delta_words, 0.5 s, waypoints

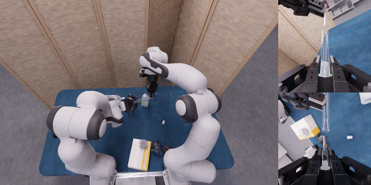R 85 919 600, 0 78 -63, 58 52 63, 11. L -14 999 601, 82 31 47, 26 54 -80, 17. Camera 1205, -1 83 56, 100 1 0

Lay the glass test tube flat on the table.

R left 1 down 3 away 3 tipaway 0 close 11 L close 17
